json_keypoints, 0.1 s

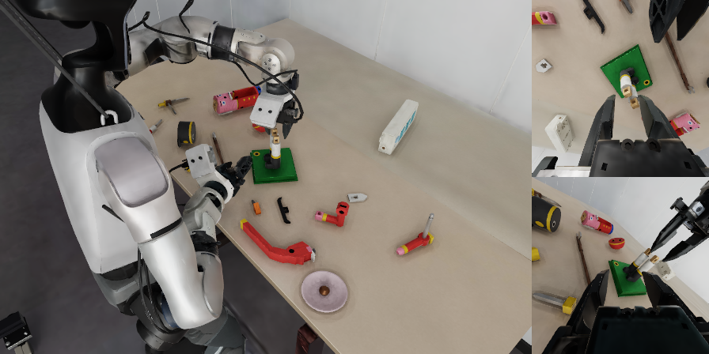R 238 13 68, 80 58 -15, 56 -61 56, 49. L 335 10 109, 2 2 -100, -54 84 0, 32. Camera -66 -547 624, 40 61 -69, 83 -56 0
{"right": {"points": [141.8, -56.9, 86.2, 218.3, 34.4, 48.9, 256.7, -7.9, 87.4]}, "left": {"points": [332.5, 7.4, 229.0, 321.4, 31.6, 109.1, 349.5, -12.3, 109.0]}}

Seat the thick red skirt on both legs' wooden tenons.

{"right": {"points": [141.8, -56.9, 86.3, 218.0, 34.8, 48.6, 257.0, -8.3, 87.7]}, "left": {"points": [332.1, 7.2, 242.5, 319.6, 31.4, 122.7, 348.2, -13.7, 122.4]}}
